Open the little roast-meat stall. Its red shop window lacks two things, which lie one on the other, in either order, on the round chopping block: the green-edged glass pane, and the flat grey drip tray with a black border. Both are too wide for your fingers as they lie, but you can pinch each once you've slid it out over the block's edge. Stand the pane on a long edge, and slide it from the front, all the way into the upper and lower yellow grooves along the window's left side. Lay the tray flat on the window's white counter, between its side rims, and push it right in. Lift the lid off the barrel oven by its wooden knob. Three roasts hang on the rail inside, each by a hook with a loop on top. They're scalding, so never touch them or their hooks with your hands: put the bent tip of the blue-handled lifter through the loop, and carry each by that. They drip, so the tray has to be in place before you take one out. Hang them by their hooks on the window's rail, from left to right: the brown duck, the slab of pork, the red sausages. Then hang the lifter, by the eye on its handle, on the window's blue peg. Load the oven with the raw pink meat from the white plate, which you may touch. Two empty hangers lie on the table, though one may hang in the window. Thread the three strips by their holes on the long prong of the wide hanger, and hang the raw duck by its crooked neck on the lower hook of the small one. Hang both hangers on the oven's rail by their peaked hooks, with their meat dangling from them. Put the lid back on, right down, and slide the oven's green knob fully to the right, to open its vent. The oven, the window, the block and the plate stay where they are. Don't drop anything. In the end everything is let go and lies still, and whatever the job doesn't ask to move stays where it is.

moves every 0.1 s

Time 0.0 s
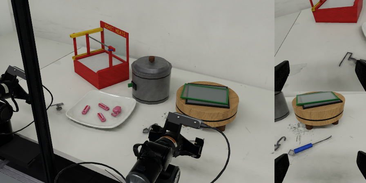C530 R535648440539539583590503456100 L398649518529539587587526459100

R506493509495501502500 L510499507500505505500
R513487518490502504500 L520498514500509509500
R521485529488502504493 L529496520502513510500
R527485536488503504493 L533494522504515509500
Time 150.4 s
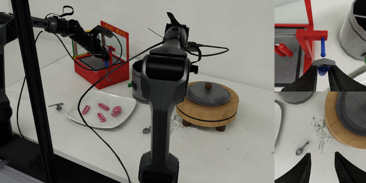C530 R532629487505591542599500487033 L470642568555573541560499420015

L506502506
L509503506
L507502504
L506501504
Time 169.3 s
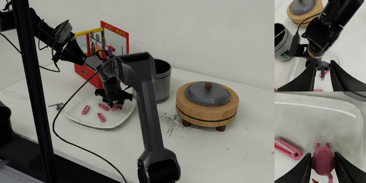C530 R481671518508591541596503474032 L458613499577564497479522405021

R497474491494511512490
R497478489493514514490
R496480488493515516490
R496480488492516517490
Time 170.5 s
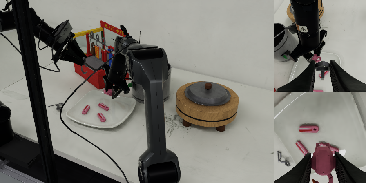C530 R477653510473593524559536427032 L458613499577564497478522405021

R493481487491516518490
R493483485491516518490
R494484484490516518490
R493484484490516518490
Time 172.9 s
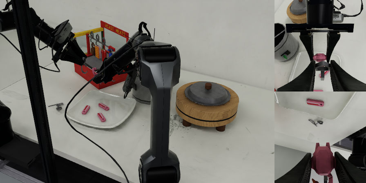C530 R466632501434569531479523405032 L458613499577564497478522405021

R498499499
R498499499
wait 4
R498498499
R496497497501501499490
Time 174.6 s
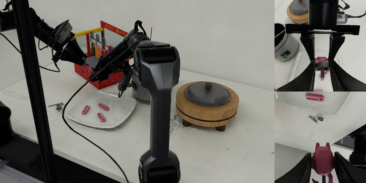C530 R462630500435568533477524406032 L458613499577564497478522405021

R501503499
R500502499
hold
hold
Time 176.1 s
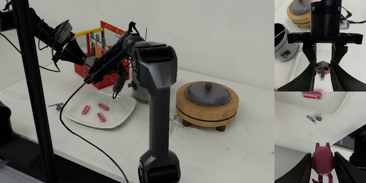C530 R458632500436569533477524406032 L458613499577564497478522405021

R496504505
R497505505
R497505504
R498503503
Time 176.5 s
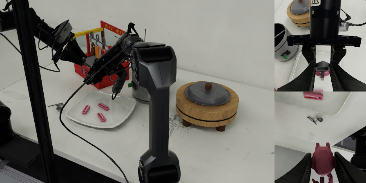C530 R458633501436569533477524406032 L458613499577564497478522405021

R498502502
R498502502
R498502502
R498502502
R499501501
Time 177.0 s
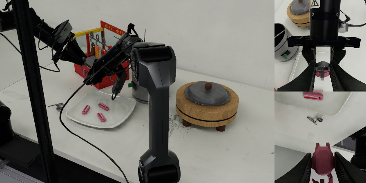C530 R457634501436569533477524406032 L458613499577564497478522405021

R499499501
hold
hold
R500499501500501500517 L500499500
R500499501500501500517
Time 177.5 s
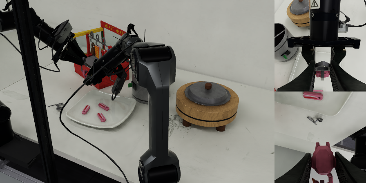C530 R457634502436569533477524406040 L458613499577564497478522405021

R510489496500501500514
R521480490
R520480489
R526480484501499497500
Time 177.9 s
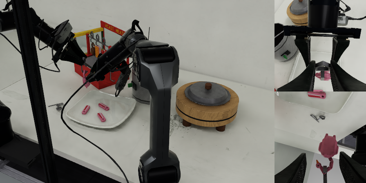C530 R461629501436568535476526406047 L458613499577564497478522405021

R529481479502498495500
R527485480502498495500
R529490476504497492500
R532494473506496488500
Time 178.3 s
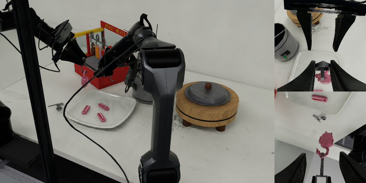C530 R469622496439569538479533408048 L458613499577564497479522405021

R533495472507495487500
R533495472507495486500 L513499508499496501490
R533495473507495486500 L525499515498492501490
R533496473507495486500 L535499523497488501490
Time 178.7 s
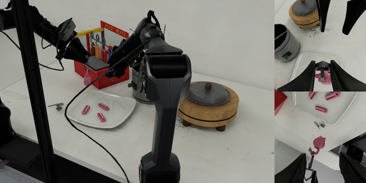C530 R479618488446572543488544411048 L462612500577564500483520404021

R525498479505496490500 L528501520498489500490
R523500480505496490500 L529501521498489500490
R524500479506496489500 L532499523498489500490
R527499477507495487500 L538498526498487500490
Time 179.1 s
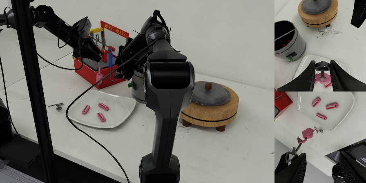C530 R486616482452574547497552415048 L472614507575566506494515401021

R521501482504496489500 L528499520499490500490
R519502484504496489500 L527499521499490499490
R519504483505495489500 L530498523499490499490
R521503482507494487500 L536497527498488499490
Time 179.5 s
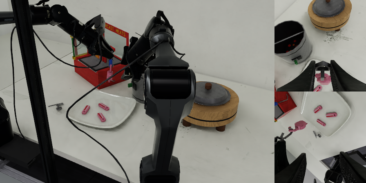C530 R491614479457575551505558419048 L480614513574567512504513401021

R516504486504496490500 L527498520499491499490
R515504488504496489500 L527498521499491498490
R515505488505496489500 L530497524499491497490
R517505488507494487500 L535496528499489496490
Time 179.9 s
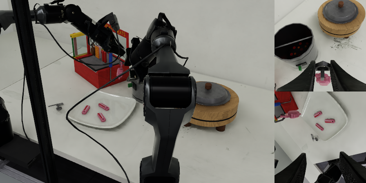C530 R495614475462575554517563424048 L491614521572567519517509402021

R514505491506496490500 L526497521500492497490
R512505494506496489500 L526497521500492496490
R511506494507495488500 L529496524500492496490
R511507494508494487500 L534495529499490495490
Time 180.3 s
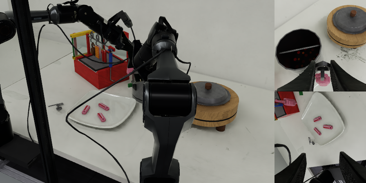C530 R498615473466575557526566429048 L499614527572565523526506404021

R509506495506495490500 L525497521500493496490
R507506496506495490500 L524497522500493495490
R507507496507494488500 L526496526500492494490
R508508496508493487500 L531494532500491493490
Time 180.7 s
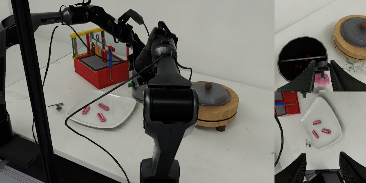C530 R500616472470574561539568437048 L509615536572563529536502407021

R507507497506495490500 L522495524501493495490
R507508498507493488500 L519505521501494496490
R507510498509491485500 L518514520501494495490
R506512498511489482500 L515526516501496496490
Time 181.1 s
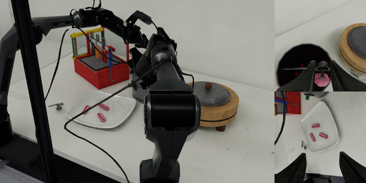C530 R501618471473572564549567445048 L515617541572561533542499409021

R506513499512489481500 L510535510502498497490
R505510499510491485500 L504529505
R504511501510491486500 L502532504
R503512501510490485500 L502535503
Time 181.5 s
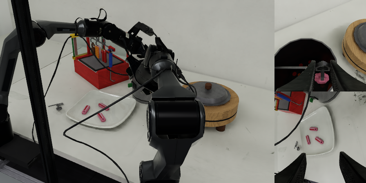C530 R502621471477569569565564459048 L516628543572560534544498410021

R502510501508492487500 L502528503
R501511502509491486500 L502532503
R500513504510490485500 L503535503
R500512503508491487500 L502528503
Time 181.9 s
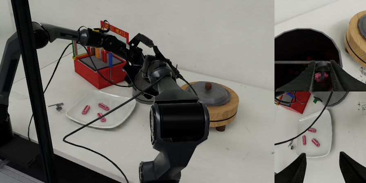C530 R501626472479564573578556473048 L517641543573560534543499410021

R497515506509490486500 L501517503
R494519508511489484500 L500505503
R490525513512487483500 L500498503
R487527515513486482500 L500498503
